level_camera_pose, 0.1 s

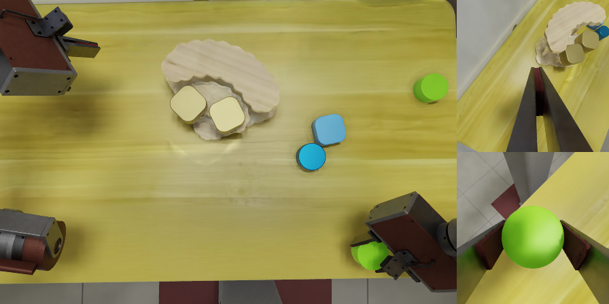R 251 630 -158, -36 87 -34, -69 0 72, 55. L -224 541 184, 48 86 18, 56 -14 -82, 0. Camera 742, -1 100 4, 100 1 0
R563658211464587466431500572055 L444635296548586518556486418000

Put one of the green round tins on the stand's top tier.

R563658210464587465431501572044 L444635296548586518556486419000
